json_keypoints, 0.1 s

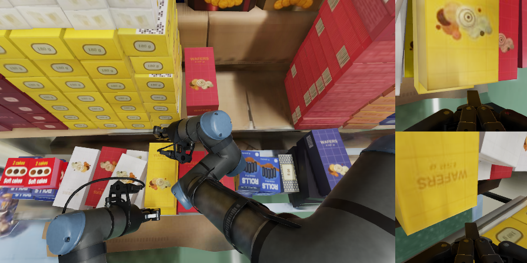R 567 123 25, 21 61 -76, 3 78 63, 1. L 311 124 9, 15 -45 -88, -3 -89 45, 0. Camera 274 2 751, 39 -2 -92, -3 -100 1
{"right": {"points": [542.1, 49.8, 116.1, 566.5, 115.5, 18.1, 567.0, 131.4, 31.1]}, "left": {"points": [292.5, 178.4, 114.6, 310.7, 115.4, 13.6, 311.3, 133.2, 4.6]}}

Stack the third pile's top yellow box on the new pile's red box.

{"right": {"points": [542.3, 49.7, 104.9, 566.6, 115.7, 7.1, 567.1, 131.2, 19.8]}, "left": {"points": [292.5, 178.5, 104.7, 310.7, 115.3, 3.8, 311.4, 133.2, -5.3]}}
